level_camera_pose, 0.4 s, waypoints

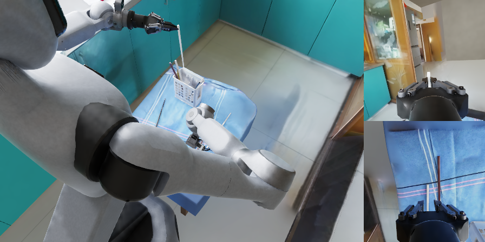R 124 1059 597, 19 94 29, -84 0 54, 26. L -21 684 885, 98 10 -16, -16 9 -98, 7. Camera 1136, 0 84 55, 100 0 0
R531765399519594529416500554026 L495671471598510484484509402007

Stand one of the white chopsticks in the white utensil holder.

R531774399519594529416500554027 L499706476598515483483499401000
